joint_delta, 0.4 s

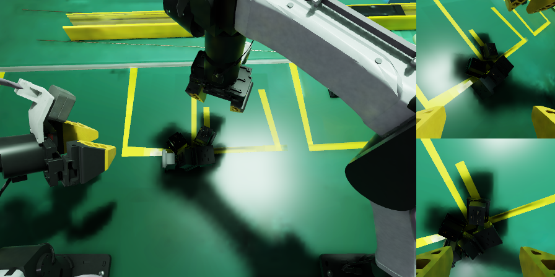R joints 43 129 128 -89 -1 64, 314 -6 144, 0 3 -100, -34 -94 -2, 53. L joints 3 51 38 -45 47 18, 213 200 172, 41 -71 -57, -59 -68 43, 71. Camera 52 13 563, 39 0 -92, 0 -100 0

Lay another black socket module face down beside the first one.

R543533524499505586501 L500500500500500500499
